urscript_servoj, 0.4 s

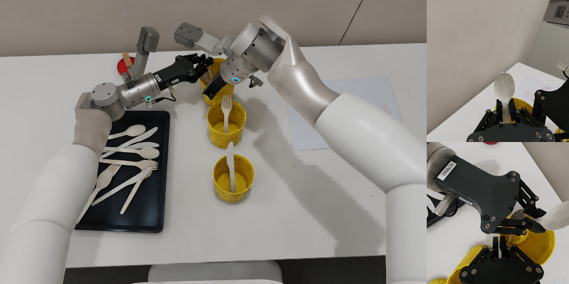R joints 78 12 -83 -55 47 55 33, 592 -9 104, 23 34 -91, 85 -53 2, 4. L joints -57 10 63 -17 -70 -9 -56, 657 -7 135, 46 -89 -2, -84 -44 31, 11. Camera 149 -10 852, 38 -1 -93, -3 -100 0
servoj([1.3583, 0.2144, -1.4413, -0.9588, 0.8128, 0.9569, 0.5758]) # right
rq_move(242) # right
servoj([-0.9954, 0.1726, 1.1004, -0.3003, -1.2272, -0.1525, -0.9789]) # left
rq_move(215) # left

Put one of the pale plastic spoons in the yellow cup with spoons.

rq_move(255) # right
servoj([-0.9979, 0.1643, 1.1041, -0.2844, -1.2236, -0.1589, -0.9839]) # left
rq_move(255) # left
